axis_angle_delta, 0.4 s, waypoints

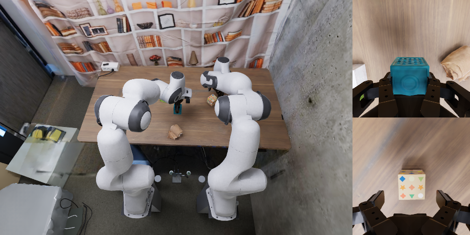R 662 -239 102, 0 0 -100, -77 -64 0, 85. L 518 25 121, 0 -1 -100, -100 4 0, 45. Camera -185 13 1197, 50 2 -86, 2 -100 0

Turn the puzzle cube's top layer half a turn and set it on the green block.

right position: 0.0 0.0 0.0
left position: 10.2 11.3 0.3; rotation: 0.03 -0.09 1.00 1.4; gripper: 0.5
